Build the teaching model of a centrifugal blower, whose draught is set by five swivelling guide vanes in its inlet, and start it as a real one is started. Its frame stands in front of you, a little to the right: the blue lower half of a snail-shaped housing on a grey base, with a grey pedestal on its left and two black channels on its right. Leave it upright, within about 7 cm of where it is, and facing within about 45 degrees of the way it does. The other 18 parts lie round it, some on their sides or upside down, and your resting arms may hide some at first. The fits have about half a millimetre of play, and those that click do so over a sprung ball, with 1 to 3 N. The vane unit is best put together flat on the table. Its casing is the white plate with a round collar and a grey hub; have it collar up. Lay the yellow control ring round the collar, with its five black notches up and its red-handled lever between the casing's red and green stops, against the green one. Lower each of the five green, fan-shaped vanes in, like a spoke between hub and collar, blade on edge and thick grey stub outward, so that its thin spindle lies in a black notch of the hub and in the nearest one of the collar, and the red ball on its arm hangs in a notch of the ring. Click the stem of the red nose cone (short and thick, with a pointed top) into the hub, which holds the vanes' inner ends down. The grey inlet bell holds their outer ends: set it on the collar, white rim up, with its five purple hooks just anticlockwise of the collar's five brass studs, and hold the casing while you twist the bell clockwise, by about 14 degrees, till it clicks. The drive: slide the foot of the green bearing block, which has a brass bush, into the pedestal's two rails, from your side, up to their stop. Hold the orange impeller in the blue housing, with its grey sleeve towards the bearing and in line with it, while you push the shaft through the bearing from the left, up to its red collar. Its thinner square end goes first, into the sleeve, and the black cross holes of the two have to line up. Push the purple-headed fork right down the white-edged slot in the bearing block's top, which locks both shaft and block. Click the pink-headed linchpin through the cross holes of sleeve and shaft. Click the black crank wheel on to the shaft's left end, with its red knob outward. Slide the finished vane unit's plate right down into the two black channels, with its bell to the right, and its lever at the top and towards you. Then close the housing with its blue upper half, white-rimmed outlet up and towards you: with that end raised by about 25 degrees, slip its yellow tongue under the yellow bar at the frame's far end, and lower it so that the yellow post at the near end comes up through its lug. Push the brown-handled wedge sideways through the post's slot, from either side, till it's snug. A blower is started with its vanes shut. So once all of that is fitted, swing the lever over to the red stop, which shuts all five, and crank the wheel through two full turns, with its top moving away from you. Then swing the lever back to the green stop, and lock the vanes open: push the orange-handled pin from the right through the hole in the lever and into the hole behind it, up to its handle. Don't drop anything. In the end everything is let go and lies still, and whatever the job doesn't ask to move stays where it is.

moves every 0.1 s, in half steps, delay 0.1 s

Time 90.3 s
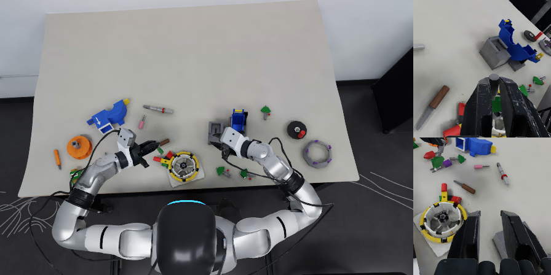C570 R502720329422548541541490591019e565706277 L466722330572528564567448447008e414709262

R483516510 L585480535505456445492e559626517
R485512511 L581490530503462453492e576620519
R490510510 L565496525504468465492
R491508509 L557502521503472473492
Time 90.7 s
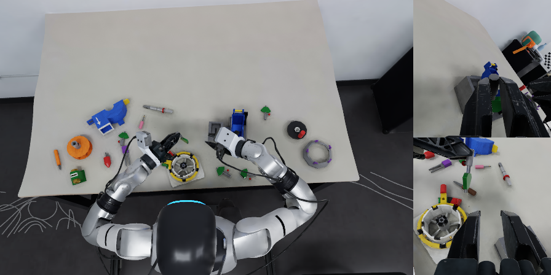C570 R499722330422548541541490590019e563707279 L481721335560508579560430461008e424726264

R493506507 L547502513503480480492
R495502506 L541502510504486485492
R497500507 L522500504503494493492
R499500506 L514496499
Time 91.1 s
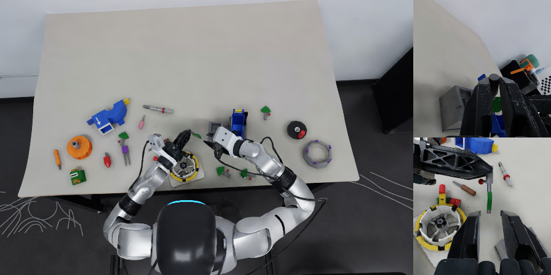C570 R498723331423548541541490590019e563708279 L486722337554503584557425466008e431733265

R498500504 L508494497
L508494497
L509494496
L509492496
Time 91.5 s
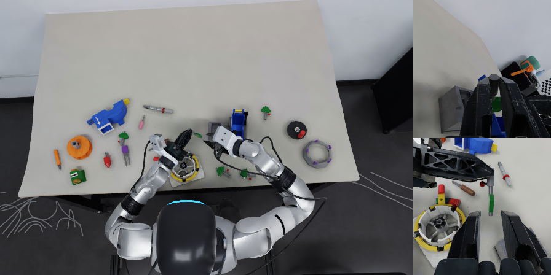C570 R498723331423548541542489590019e562708280 L486723337554503584557425466008e432733265

L508492497
L505494496
L503496498
hold
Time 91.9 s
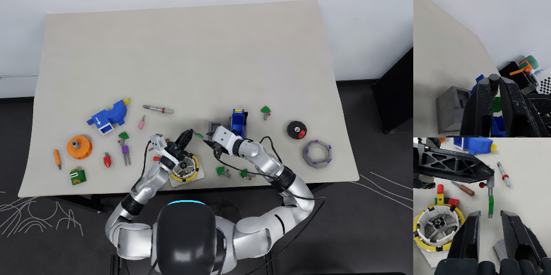C570 R498723331423548542542489590019e562708280 L487722337554502584557425465008e432733265

hold
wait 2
R492504506
R485508511
R485512513
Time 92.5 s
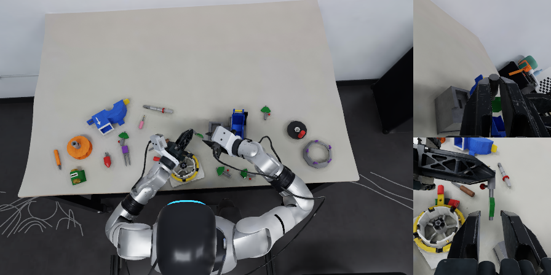C570 R496723332422548541541488591019e562708281 L487722337554502584557425465008e432733265

R494512509
R494510509500502497500
R491508509
R490510510
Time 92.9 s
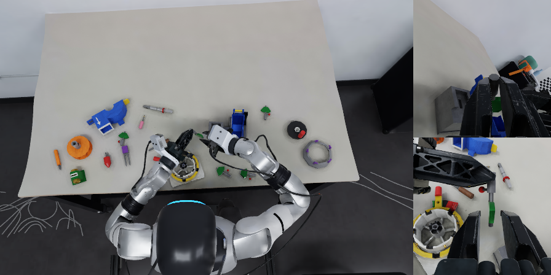C570 R494725333423548542541488590019e559710283 L487722337554502584557425465008e432733265

R491510509
R491510509
R495504506
R498502504
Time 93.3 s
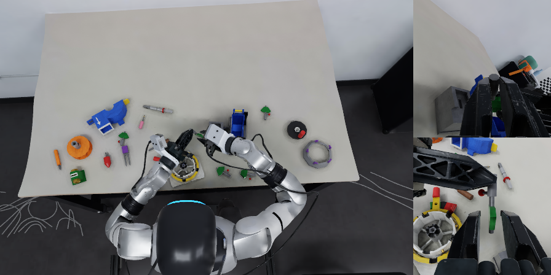C570 R493726334423549542541488590019e558710284 L487722337554502584557425465008e432733265

hold
hold
hold
R501500502501502502480
R501500502501502502480
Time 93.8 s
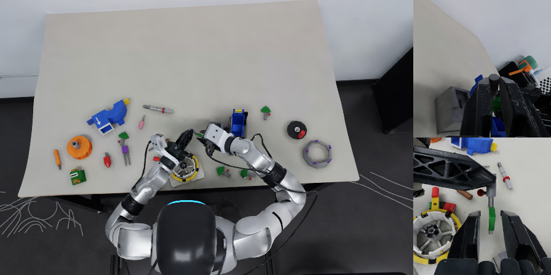C570 R493726335424549542542488590006e558710284 L487722337554502584557425465008e432733265

R500500500501500502493
R500500500500500500495
R500500500500500500495
R500500500500500500495
L500500500502500499514
L500500500500500500513
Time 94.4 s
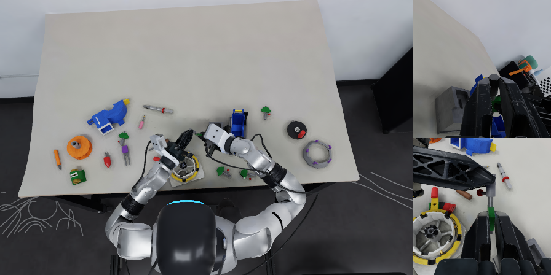C570 R493726335424549542542488590005e558710284 L487721337554502584556425465010e432733265

L500502500500500500510
hold
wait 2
L493502490
L485502479
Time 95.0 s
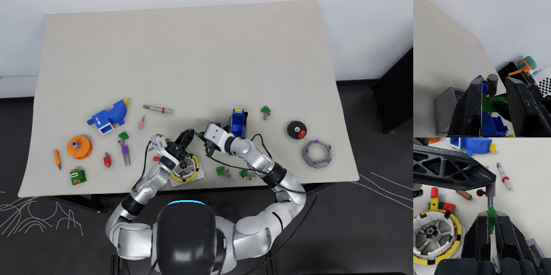C570 R493726335424549542542487590005e558710284 L486722336554503584557425466020e431733263

L475498466
L469494463503500500500
L451500469494502505500
L432508478487502509500
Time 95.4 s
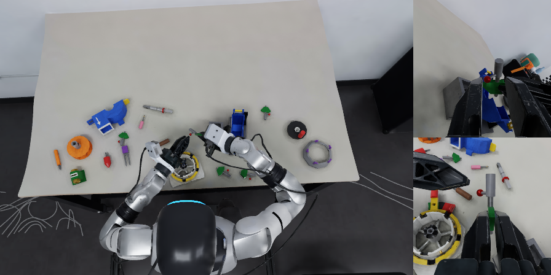C570 R493726335424549542542487590005e558710284 L481724331554505584559426467020e426729258

R489508491497494490495 L409524490475506516500
R479516481493486480495 L395532502468506518500
R467532467488476467495 L384536510465506520500
R462542461485472459495 L378538512465504520500
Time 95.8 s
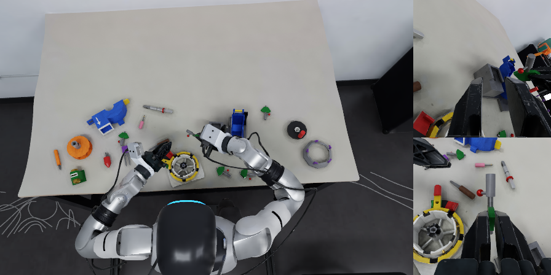C570 R488727331426558533531486594005e554707289 L461732329555531577569431478020e415716255

R458550456485470452495 L378540512464504521500e477446509
R460556455484468447495 L373538513464502521500e488462524
R462556454482468444495 L375538511464504521500
R463558455482468444495 L367544507462504525500
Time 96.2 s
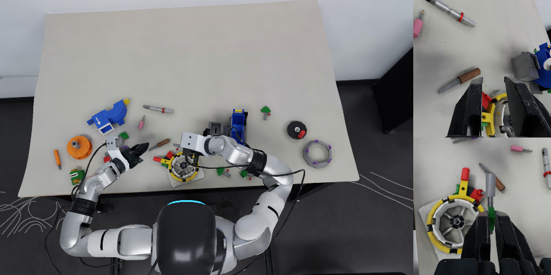C570 R479733324438577514508488599005e544701297 L444737331554550568576436487020e412708259

R466556460484470447495 L367550507460502527500
R473558466485472449495 L364564497456500527500
R485554479490482458495 L387564493460498524500
R491548487493488470495 L410566488467496519500
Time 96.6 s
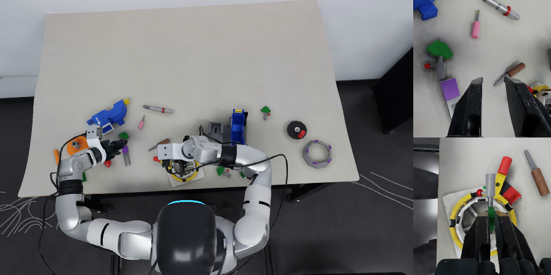C570 R471743315463593496485498599005e529696303 L423745334547571552585447496020e413703271

R501540502498496484495 L443554492479496512500
R503532508501498492495 L460540497487496509500
R503522508 L477526502494496505500
R502518506 L487514507
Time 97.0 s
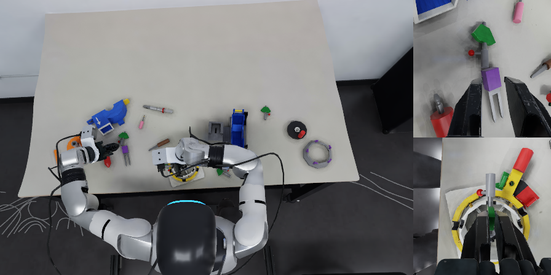C570 R471748315468594494483501599005e525696303 L419753333544578545587451500020e416703277

R502510506 L489506505
R503506508 L491498504
R502502506 L494492505
R502502506 L494492505
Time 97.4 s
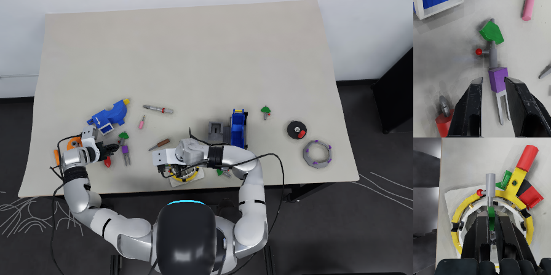C570 R471749315468594494483501598005e524697303 L418754333543578545587451501020e417704278

R502502506 L494492505
R504502505 L492492503
R502502503 L492492503
L495494504
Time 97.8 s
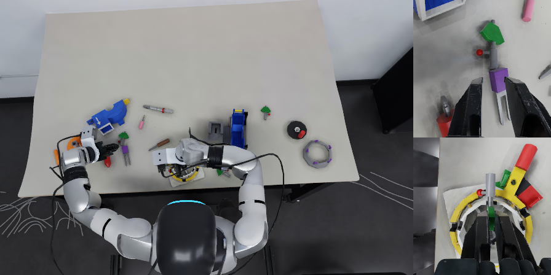C570 R471749315468595494483500599005e524697303 L418754334543578546587451501020e417704278

L497496502
hold
hold
hold
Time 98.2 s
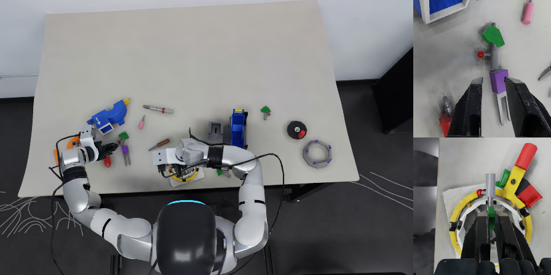C570 R472749315468595494483500599005e524697303 L417753334543578546587451501020e417703278

hold
R501504502
R501506502
R502510503
R500510503
R500512503
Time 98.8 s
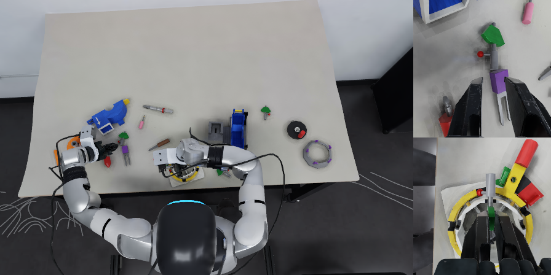C570 R472750316469595494483500599005e524698303 L418753334543578546587451501020e416703278

R498512501
R497514500
R497516500
R498512501
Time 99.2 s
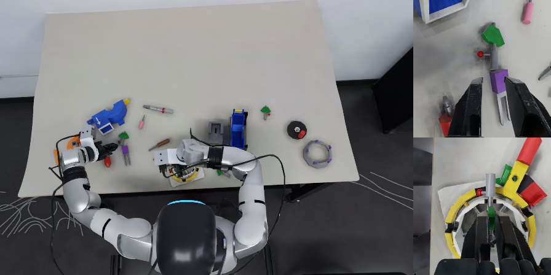C570 R472752316469595494483500599005e524699302 L418753334543578546587451501020e416703278

R500508500
hold
hold
hold
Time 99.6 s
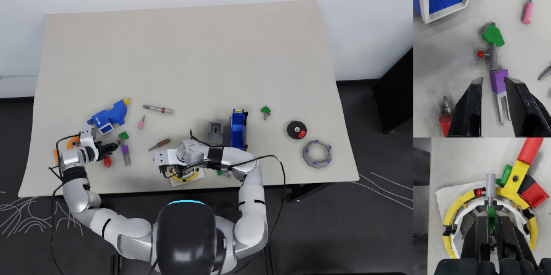C570 R472753316469595494483500599005e524700302 L418753334543578546587451501020e417704279

R498502501500502500514 L507512507
R499502498500502500508 L516524515
R500500500500502500505 L512520513
R504488499 L508520511
R504478499 L508522511500500500500
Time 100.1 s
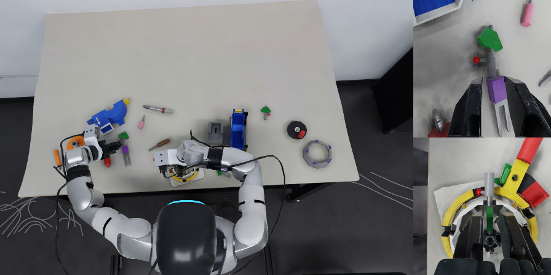C570 R472754316469595495484500599013e525700302 L420756336543577547587450502020e418705281

R506474498 L509524513
R503480498 L506516508
R503482498 L501510502
R502482499 L503504500
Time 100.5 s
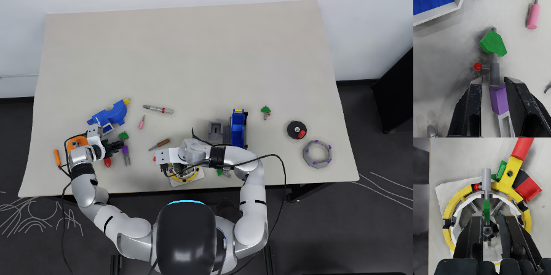C570 R473751317469595496484499599013e526698303 L421759338543576548586450502020e420707282

R504478499 L503504500
R503478498 L504504499
R503478498 L504504499
R500486497 L504502499
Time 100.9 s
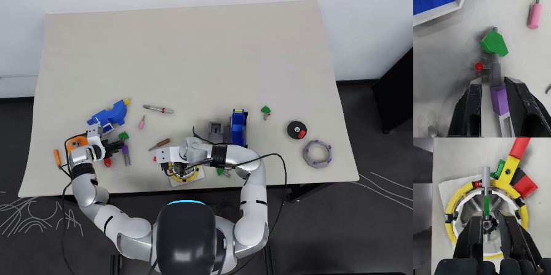C570 R474748317469595496484499599013e527696303 L421759338544577547586450502020e420707283

R500492500
R500494500
R500494500
R498494501
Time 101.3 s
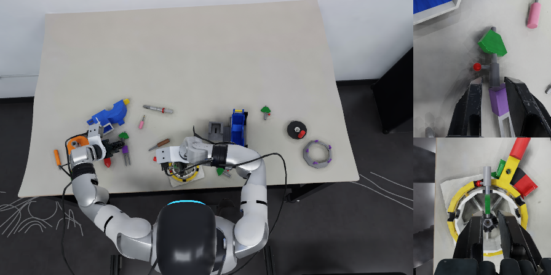C570 R475747317469595496484499599013e527696303 L421759338543577547587450501020e420707283

R497494500
R499496498
hold
hold
hold
